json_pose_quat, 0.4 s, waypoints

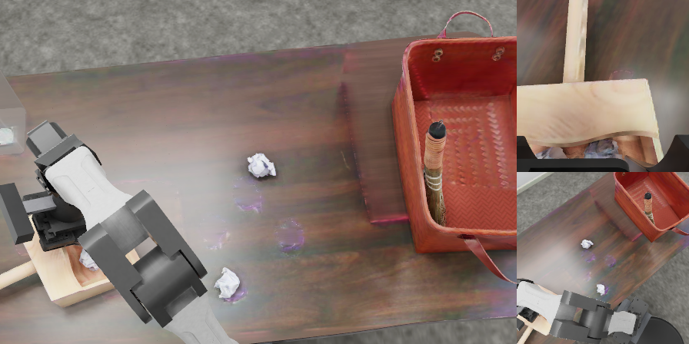R 373 155 25, -4 49 -87, 100 7 -1, 51. Camera -55 8 1050, 36 -16 -92, -41 -91 0
{"arm": {"position": [0.373, 0.155, 0.025], "rotation": [0.191, -0.660, -0.706, -0.172], "gripper": 0.051}}

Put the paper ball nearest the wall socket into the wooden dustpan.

{"arm": {"position": [0.372, 0.128, 0.065], "rotation": [0.187, -0.666, -0.702, -0.169]}}
